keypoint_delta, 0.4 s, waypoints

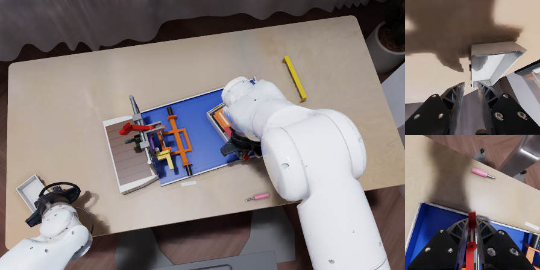R 118 939 260, 12 97 -19, -83 -1 -55, 13. L -436 957 149, -54 70 47, -75 -14 -65, 23. Camera 999, 0 95 32, 100 0 0

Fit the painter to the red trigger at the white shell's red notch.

R500500500489500493511500507 L498500502503501502496499497
